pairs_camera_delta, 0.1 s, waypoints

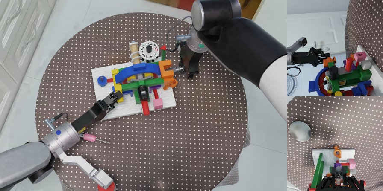R 104 -74 1020, -14 35 93, 19 93 -32, 14. L -67 6 1004, 74 -58 34, -16 34 93, 16. Camera 1075, 0 -32 -95

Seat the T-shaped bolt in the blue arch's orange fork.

R: position x=-6 y=-4 z=-11 rotation rx=+2.5 ry=+10.8 rz=-3.5 grip=-4 | L: position x=+0 y=+0 z=+0 rotation rx=+0.0 ry=+0.1 rz=+0.5 grip=-16
